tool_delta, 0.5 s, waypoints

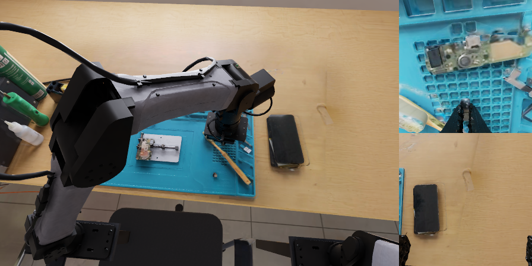R 361 248 214, 2 88 47, 100 2 -7, 94. L 52 544 240, 0 100 -1, 98 0 -20, 7. Camera 557, -3 90 44, 100 3 0

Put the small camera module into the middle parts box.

R500500500 L504474439492510521493
